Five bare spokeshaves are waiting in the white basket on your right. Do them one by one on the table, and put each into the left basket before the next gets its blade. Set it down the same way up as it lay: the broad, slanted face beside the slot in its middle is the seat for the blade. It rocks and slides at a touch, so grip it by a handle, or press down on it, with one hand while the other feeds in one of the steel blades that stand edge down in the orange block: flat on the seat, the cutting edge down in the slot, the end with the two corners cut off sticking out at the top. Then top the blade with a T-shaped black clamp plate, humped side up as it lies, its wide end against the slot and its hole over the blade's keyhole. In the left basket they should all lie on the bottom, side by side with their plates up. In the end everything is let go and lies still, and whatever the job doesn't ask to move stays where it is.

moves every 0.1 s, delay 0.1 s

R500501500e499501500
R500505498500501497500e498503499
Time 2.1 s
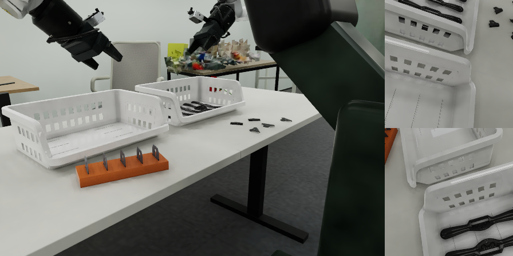C517 R504516532443566450446516583089e594466531 L440520462555566551581474448089e442465377

R500511497499502494500e495507497
R498515494499503493500e492510496
R497520494499505491500e490513494
R497523492499505489500e488516493
R496525492499507487500e485518491
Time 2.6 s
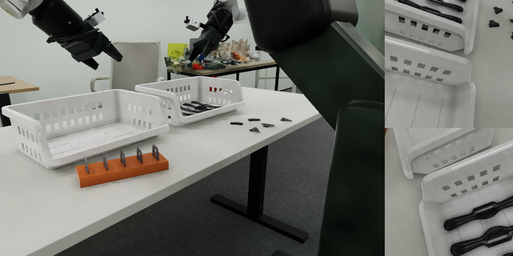C517 R504523531450573453454524586089e591470529 L440520462555566551581474448089e442465377

R494527492500509486500e484519489
R493528492501511486500e482520487
R492527491501512485500e481520486
R491526492502514485500e479519484
R490524493503516485500e478519483
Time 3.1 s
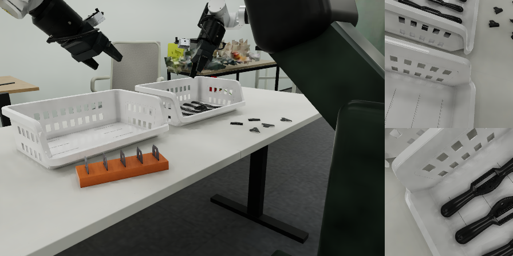C517 R502539528465587465484531594089e581480522 L440520462555566551581474448089e442465377

R490522493504518486500e478518481
R489520493504519487500e477517480
R489517493505519488500e477515479
R489513494505520489500e477514479
R489510494506520490500e478512479
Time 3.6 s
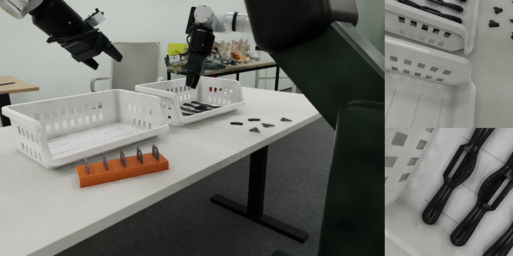C517 R498549526479596484526521594089e571488512 L440520462555566551581474448089e442465377

R489507494506520492500e479510479
R490504493506519493500e481508480
R491502494506518494500e483507481
R492501495505517496500e485505483
R494500495504514497500e488504485
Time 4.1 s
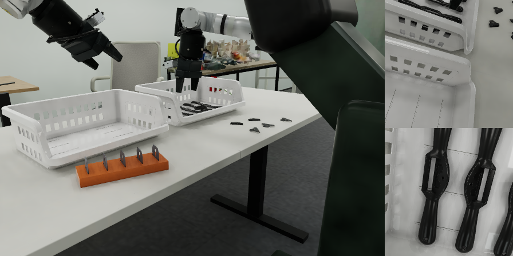C517 R494551525489599502559505580089e562492504 L440520462555566551581474448089e442465377

R496499496504511497500e490503488
R496498497503509498500e492502491
R497499497502505499500e496501495
R499500498e499501498
hold
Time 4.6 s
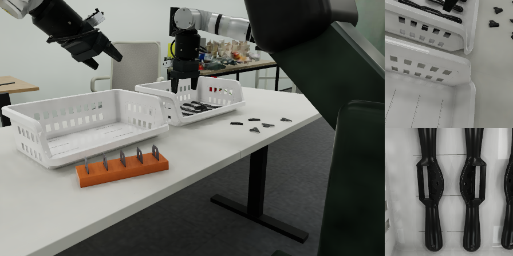C517 R493551524492599508570500572089e558493499 L440520462555566551581474448089e442465377

hold
hold
hold
R500500500500500500460
R500500500500500500460
R500500500500500500462
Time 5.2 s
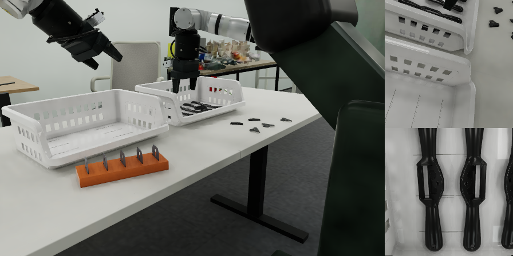C517 R493551524493599508570499572066e558493499 L440520462555566551581474448089e442465377

R500500500500500500481
R500500500500500500493
hold
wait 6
R498506499e499500499
R493522497e494500496
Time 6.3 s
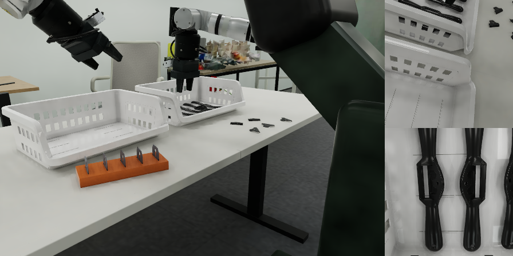C517 R493551524493599508570499572038e557493499 L440520462555566551581474448089e442465377

R490539494499500500500e489499493
R491547491e487499491
R495543490e488499492
R498529492500499500500e492499494
R499512497e497500497
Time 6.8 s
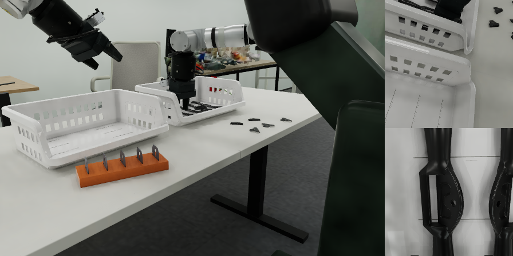C517 R489571520492599507569500572038e553493496 L440520462555566551581474448089e442465377

R499502500
hold
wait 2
R500502500
R500503500
R500505500
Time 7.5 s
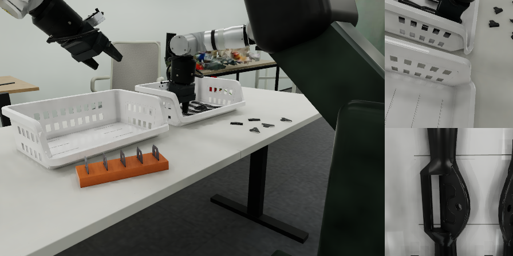C517 R489572520492599507569500572038e552493496 L440520462555566551581474448089e442465377

R500505500e500496510
R500504500e501495512
R502504504
R501503503
R501502500
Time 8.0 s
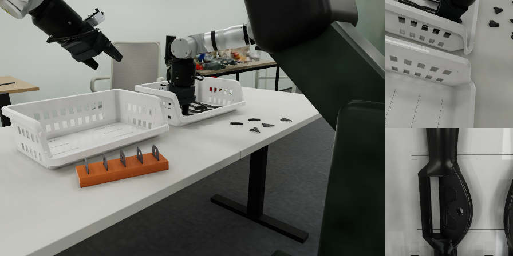C517 R489574520492599508569500572038e552492498 L440520462555566551581474448089e442465377

R500502500
R500503500e500496508
R500503499e500496510
R501501503
R501501502
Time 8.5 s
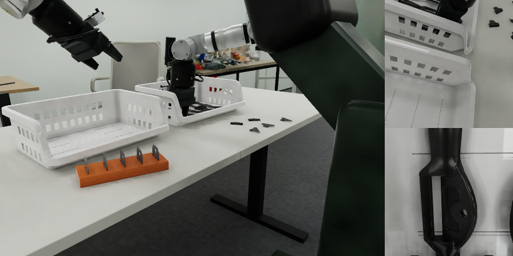C517 R489575520492599507569500572038e552491500 L440520462555566551581474448089e442465377

R501502501
R501503500
R500502500
R500502500e499496507
R500502499e499496508
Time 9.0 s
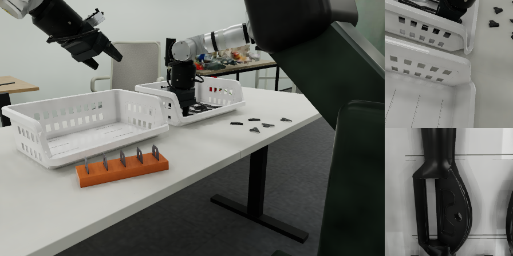C517 R489576520492599507569500572038e552490501 L440520462555566551581474448089e442465377

R502502503
R500500500
hold
hold
hold
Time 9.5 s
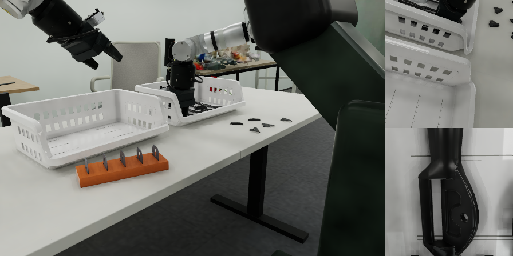C517 R489576520492599507569500572038e552489502 L440520462555566551581474448089e442465377

R502500501500500500462 L500500500500500500469
R503500502500500500462 L500500500500500500469
R503500502500500499476 L500500500500500500481
R502500501500500499480
R501500501500500500480
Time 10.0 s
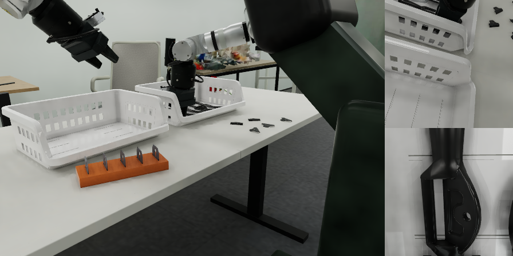C517 R489576520492599508569500572020e552489502 L440520462555566551581474448059e442465377

R501500500500500500480
hold
hold
hold
R500490501
R500481501
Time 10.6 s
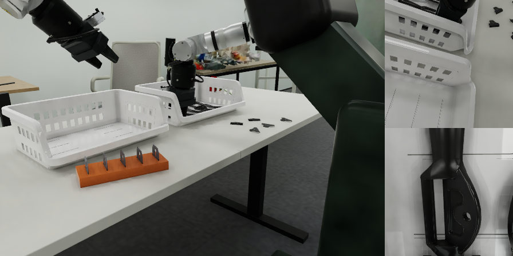C517 R490574520493599508569499572020e553489503 L440520462555566551581474448059e442465377

R499468501
R500460501
R508462493
R517467484
R527471476
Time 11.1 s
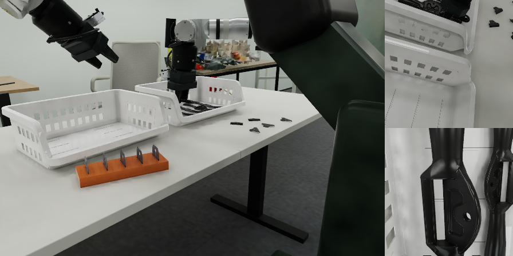C517 R492558518493599508569500572020e559490507 L440520462555566551581474448059e442465377

R529471474
R532471471e530501506
R533471469e528499508
R521483483
R507495495
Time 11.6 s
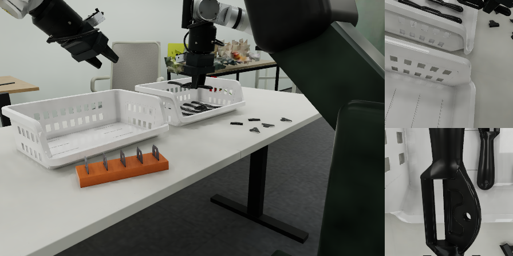C517 R506544504492599508569500572020e572491508 L440520462555566551581474448059e442465377

hold
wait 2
Re500500500
R500501499499502500490e500500500
R499502498499505500490e499501499
R499503497499507500490e498501498
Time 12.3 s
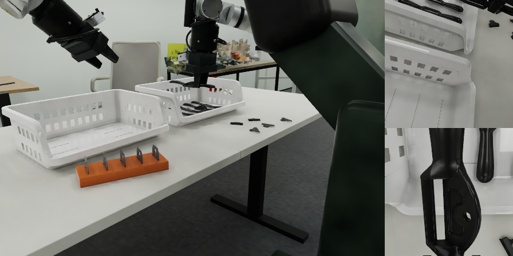C517 R507544503493599507572500570020e574492508 L440520462555566551581474448059e442465377

R498503495499509500490e497502496
R498504493499511500490e497503495
R498505492498513500490e496503495
R498506491498514500490e496503494
R498506490498516500490e495503494
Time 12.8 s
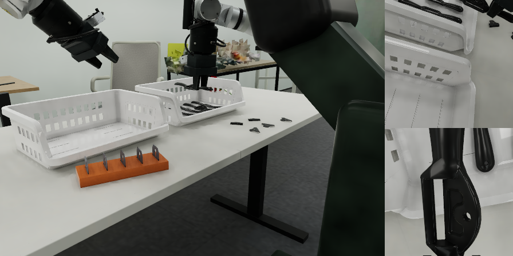C517 R506545500494600506584501555020e572493506 L440520462555566551581474448059e442465377

R497507488498517499490e494503493
R497507488498519499490e494504492
R497507487498520499490e494504492
R497507487498521499490e494504492
R497507486498522499490e494504491
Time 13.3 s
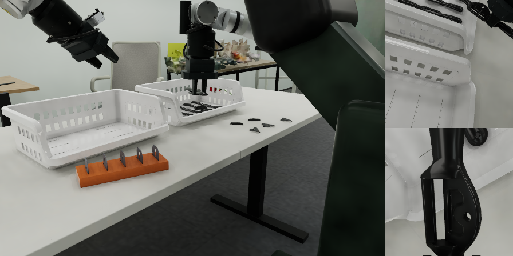C517 R505549495497600504598502522020e570494503 L440520462555566551581474448059e442465377

R497507485498522499490e494504490
R497507484498523499490e494504490
R498508484499524498490e493503490
R498507484499524498490e493503490
R497506484499524498490e493503489
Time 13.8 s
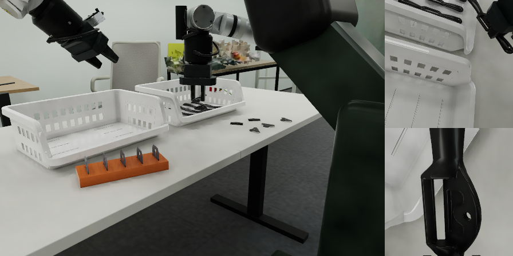C517 R504552487501600502597499478020e567496498 L440520462555566551581474448059e442465377

R497506484500524499490e493503489
R497506483500524498490e493503489
R498506482500524498490e493502489
R497506483500524498490e493502489
R497505484500523499490e494502489
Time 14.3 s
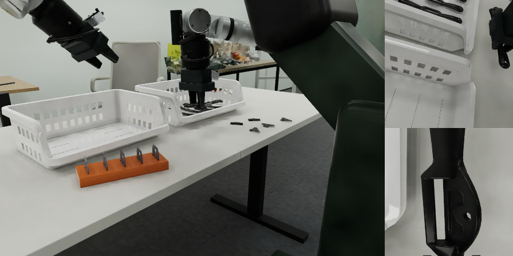C517 R503555480505600501577497436020e564497493 L440520462555566551581474448059e442465377

R497504484500522499490e494502490
R498505483501522498490e494501490
R498505484501521498490e493501489
R498503485501520499490e494501490
R499503486501519499490e495501491
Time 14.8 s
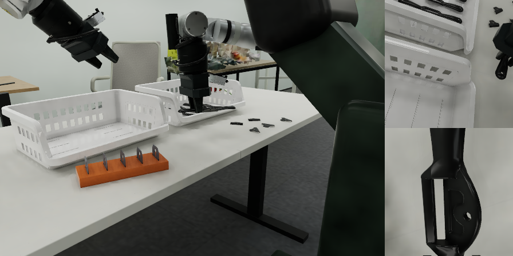C517 R502558472507600500544496410020e561498488 L440520462555566551581474448059e442465377

R499503487501518498490e495501491
R499502488501517498490e494500491
R499502488501515499490e495500492
R499502489501514499490e496500493
R499502490501513499490e496500493
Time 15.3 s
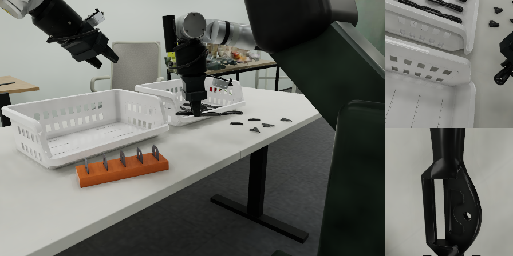C517 R501559467510600499513498401020e559498484 L440520462555566551581474448059e442465377

R498501491501511499490e496500494
R499501493501508499490e497500495
R499500494501506500490e498500496
R500500496501505500490e498500497
R500500497e499500498
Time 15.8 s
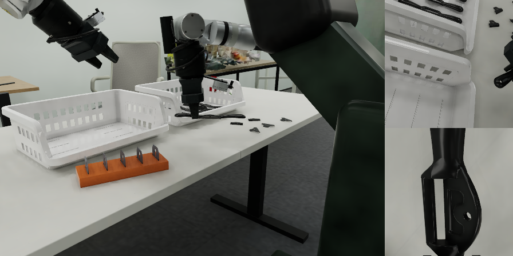C517 R501559463510599499495500400020e557498482 L440520462555566551581474448059e442465377

Re499500499
hold
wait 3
R499510498e498499500
R498533498e495498500
R500549500e493498501
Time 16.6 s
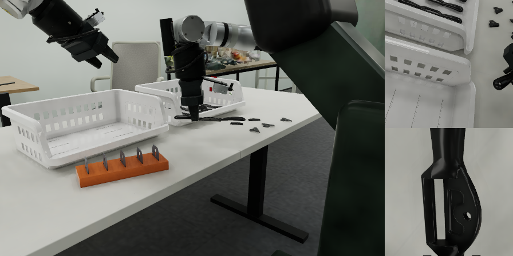C517 R500563462510599499494500400020e557498481 L440520462555566551581474448059e442465377

R503541503e494498501
R502518502e497499500
R500503500
hold
hold
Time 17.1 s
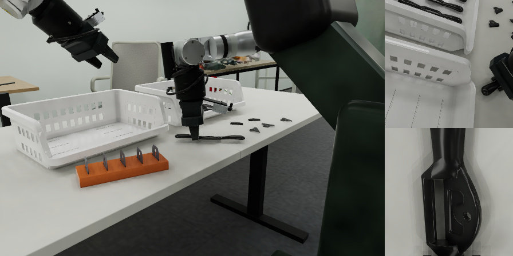C517 R501575463511599499494500400020e555497482 L440520462555566551581474448059e442465377

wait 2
R500502500
R500504500
R500505500
R500503499e494497509
R499500500e495497509
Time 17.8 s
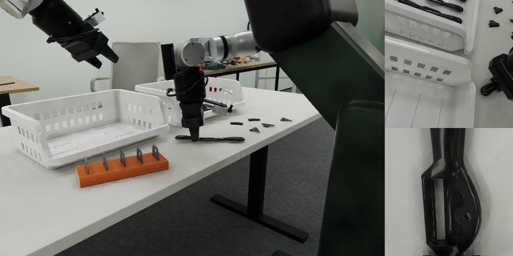C517 R501577462511599499494499400020e555497482 L440520462555566551581474448059e442465377

R499500504
R499500502
hold
hold
R499499501500500500526
R499499501500500500526
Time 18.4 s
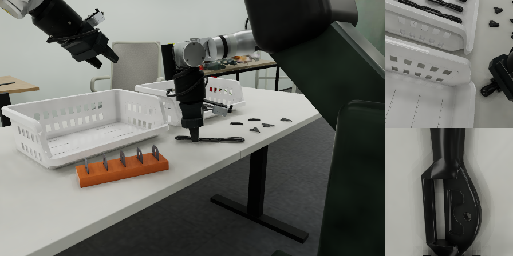C517 R501577463511599499494500400023e554496484 L440520462555566551581474448059e442465377

R500499500500501500521
R500499500e495496510
R500489500e495495516
R499479503
R499473502
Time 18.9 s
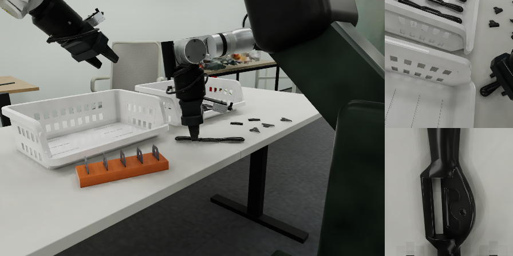C517 R501574462511599499493500400044e553495487 L440520462555566551581474448059e442465377

R500473501
R499484501e496495513
R500495500e495495510
R500500503
hold
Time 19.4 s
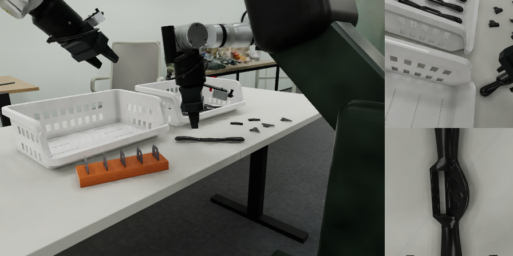C517 R501565463511599499493500400044e552494492 L440520462555566551581474448059e442465377

hold
hold
R500500500500499500500e499500500
R499501501501496501500e500499501
R498501502501492502500e500499503
R498501504502488503500e501499504
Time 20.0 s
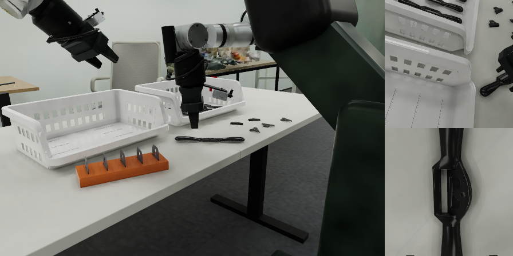C517 R501566463510600500498500400044e552494493 L440520462555566551581474448059e442465377

R497501506502485504500e502499506
R496501506503481504500e502498507
R496501507504478505500e502498508
R496501506504475506500e503497509
R497502506505473505500e503497511
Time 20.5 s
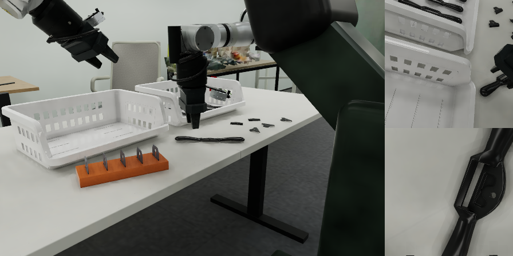C517 R499566465501600506531506405044e553493496 L440520462555566551581474448059e442465377

R498502506506471505500e502496511
R498501505506468505500e503496512
R500501505506466504500e504496513
R501501504507465504500e504495513
R503502503508464504500e504495513
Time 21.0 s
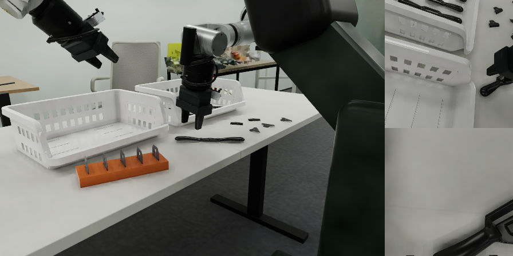C517 R498567467485598513581520444044e555491502 L440520462555566551581474448059e442465377

R505502501508463503500e504495513
R507502500508462502500e505494513
R509501499508462502500e505493514
R512502499508462501500e505493514
R514502498509462501500e505493514
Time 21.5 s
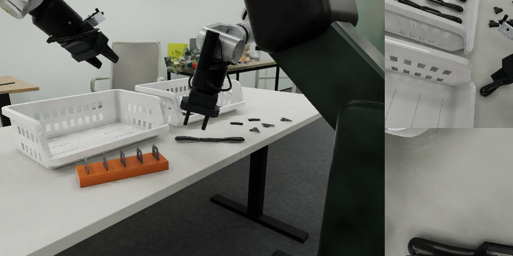C517 R502568466472595511596526513044e557488509 L440520462555566551581474448059e442465377

R515502498509463501500e505493513
R517502496508464501500e506492513
R518501497507466501500e506492513
R520501497507467500500e506492512
R520501497507469500500e505492511
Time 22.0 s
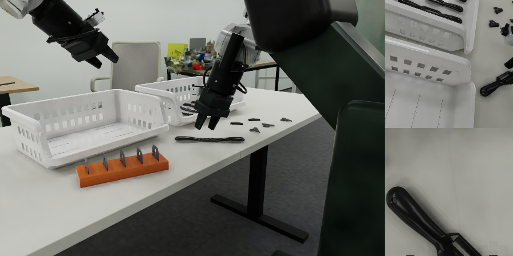C517 R510569465465594505570522567044e560485514 L440520462555566551581474448059e442465377

R520501496506471500500e505493510
R520500496505472500500e505493510
R520500497504475501500e505493510
R518500498504478501500e504493508
R517500498504481500500e504495507
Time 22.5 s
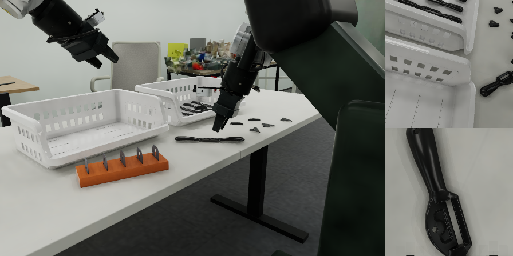C517 R521569463465593496524514596044e562481519 L440520462555566551581474448059e442465377

R514499498502484500500e503495505
R511499498501488500500e503496505
R507499500502491501500e502497503
R504499499501495501500e501499501
R502500499e500499501
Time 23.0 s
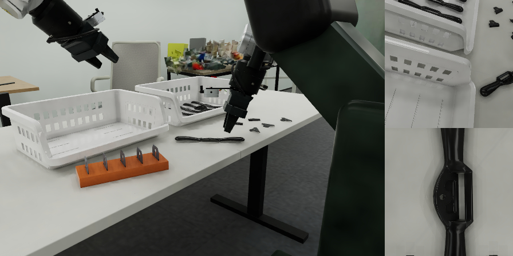C517 R526569462465593492505511599044e564479521 L440520462555566551581474448059e442465377

hold
hold
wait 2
R502500499499501507500
R504501499497503513500
R512506499498503514500e554514492
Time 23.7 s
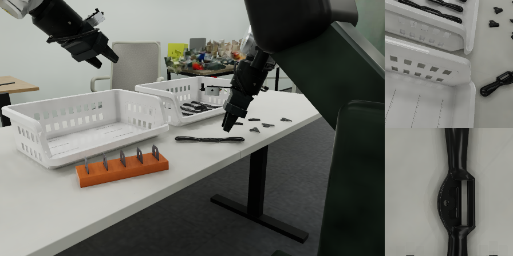C517 R525568461455589490504513599044e569481521 L440520462555566551581474448059e442465377

R512507501501503514500e556515486
R512506501500503507500
R510506500501502505500
R503505502502502508500e529507485
R506506500502502507500e532508482
